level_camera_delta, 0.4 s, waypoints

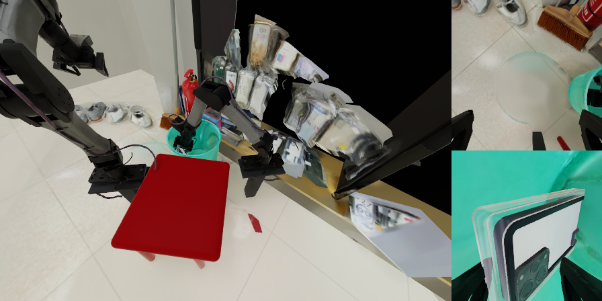R -228 725 611, -41 91 3, 91 41 4, 57. L -488 272 589, -10 87 48, 99 2 17, 90. Camera 892, 6 76 65, 100 -8 0

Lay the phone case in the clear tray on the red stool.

R519493504502500479501 L500500500
